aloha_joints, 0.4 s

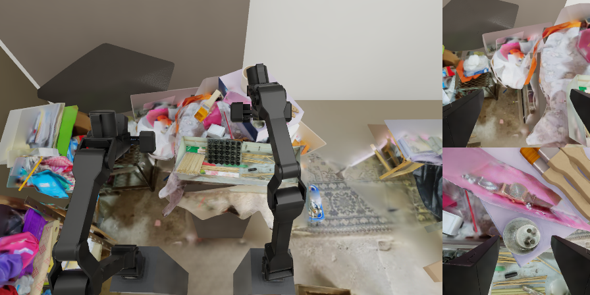R joints 11 114 127 -78 11 9, 449 -178 177, 45 -11 -89, -4 -99 10, 50. L joints 0 71 73 -45 0 1, 352 236 190, 73 1 -68, 1 -100 -1, 86. Camera -82 -47 864, 51 0 -86, 2 -100 1
[0.009, 1.241, 1.275, -0.786, -0.002, 0.011, 1.00, 0.185, 1.983, 2.208, -1.358, 0.196, 0.164, 0.58]

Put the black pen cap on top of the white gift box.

[0.009, 1.241, 1.275, -0.786, -0.002, 0.011, 1.00, 0.185, 1.912, 2.150, -1.349, 0.187, 0.159, 0.57]
